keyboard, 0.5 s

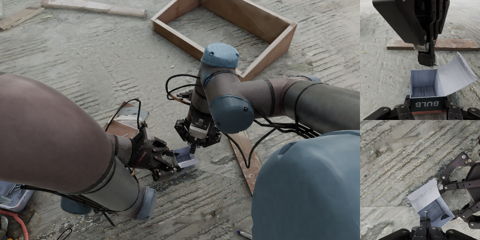R 37 687 443, -16 98 -11, -95 -12 29, 2. L -9 741 430, 77 61 19, 24 0 -97, 47. Camera 759, 0 78 62, 100 0 0

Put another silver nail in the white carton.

R> d1 x2 L> x1
